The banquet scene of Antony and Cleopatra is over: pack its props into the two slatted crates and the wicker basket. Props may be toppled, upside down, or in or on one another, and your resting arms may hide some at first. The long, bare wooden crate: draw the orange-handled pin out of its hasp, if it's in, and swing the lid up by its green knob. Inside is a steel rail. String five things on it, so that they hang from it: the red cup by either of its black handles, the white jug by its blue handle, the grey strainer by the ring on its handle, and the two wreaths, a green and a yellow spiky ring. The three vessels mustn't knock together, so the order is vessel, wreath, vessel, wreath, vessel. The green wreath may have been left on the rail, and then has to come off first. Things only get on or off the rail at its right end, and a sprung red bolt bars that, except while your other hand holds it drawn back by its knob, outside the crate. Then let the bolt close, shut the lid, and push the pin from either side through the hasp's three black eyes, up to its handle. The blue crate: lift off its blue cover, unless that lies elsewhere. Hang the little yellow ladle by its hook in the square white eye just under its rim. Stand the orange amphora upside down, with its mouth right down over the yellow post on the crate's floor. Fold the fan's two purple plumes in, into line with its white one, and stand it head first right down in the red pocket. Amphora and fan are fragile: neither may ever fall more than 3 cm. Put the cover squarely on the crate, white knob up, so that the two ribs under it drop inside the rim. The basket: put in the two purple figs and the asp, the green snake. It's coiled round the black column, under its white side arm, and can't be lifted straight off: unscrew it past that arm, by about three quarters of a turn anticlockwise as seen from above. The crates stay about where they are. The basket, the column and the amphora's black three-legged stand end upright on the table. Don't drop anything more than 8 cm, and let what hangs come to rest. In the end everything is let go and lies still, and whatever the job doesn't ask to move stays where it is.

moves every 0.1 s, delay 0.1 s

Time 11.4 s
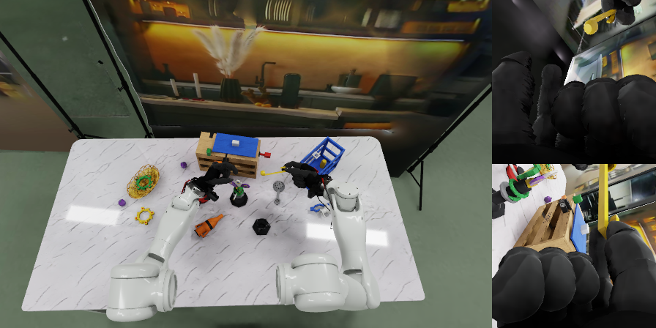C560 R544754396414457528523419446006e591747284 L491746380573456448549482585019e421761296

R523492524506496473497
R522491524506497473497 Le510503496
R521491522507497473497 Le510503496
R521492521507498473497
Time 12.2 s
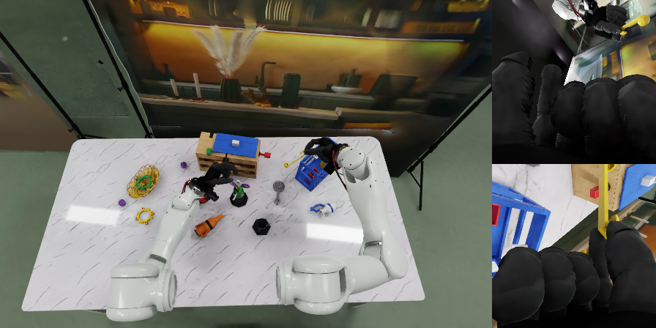C560 R563751413407528524463437432006e604727299 L491746380573456448549482585019e423762295

R524498513507503474497 Le510502497
R525500512508504474497 Le511502497
R525501511508504474497
R524502510507504474497
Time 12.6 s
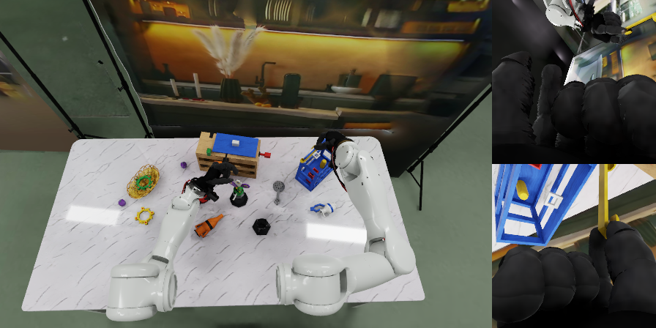C560 R575751418426558534439465429006e607722300 L491746380573456448549482585019e425762294

R525503510507504474497
R524504510507504474497
R518525507506503480497
R510545505504502487497 Le510502497
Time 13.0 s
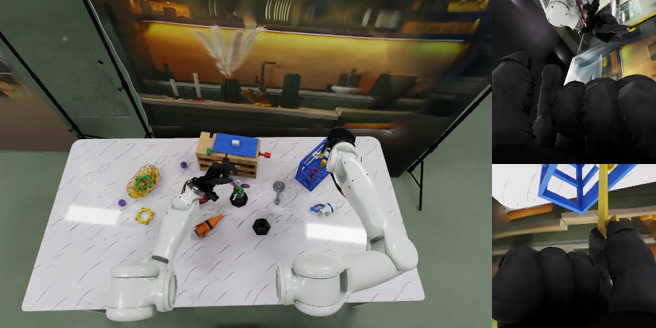C560 R585752423450574545428494430006e607721301 L491746380573456448549482585019e425762294

R502561502500501494497 Le510502497
R495561503
R492549506
R491539507
